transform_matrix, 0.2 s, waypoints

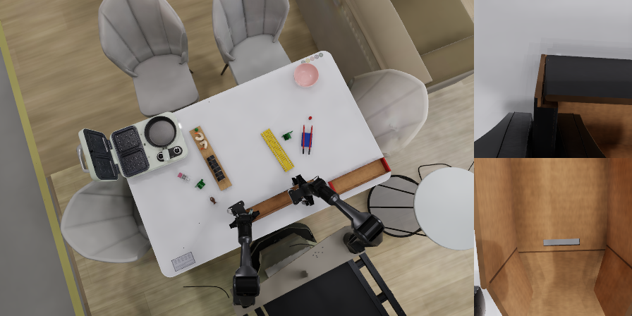R 309 -156 40, -1 19 -98, 100 1 -1, 82. L 309 150 40, 0 -1 -100, 1 -100 1, 8. Camera 401 135 1497, 13 -5 -99, -42 -91 -1
right matrix: -0.004 1.000 -0.012 0.309 0.982 0.006 0.189 -0.156 0.189 -0.011 -0.982 0.040; gripper: 0.082
left matrix: 1.000 0.012 -0.004 0.309 0.012 -1.000 -0.010 0.150 -0.004 0.010 -1.000 0.040; gripper: 0.008

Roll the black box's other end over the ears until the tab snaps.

right matrix: -0.014 1.000 0.005 0.313 0.978 0.013 0.209 -0.157 0.209 0.007 -0.978 0.044; gripper: 0.083
left matrix: 1.000 0.013 -0.004 0.309 0.013 -1.000 -0.010 0.150 -0.004 0.010 -1.000 0.040; gripper: 0.000
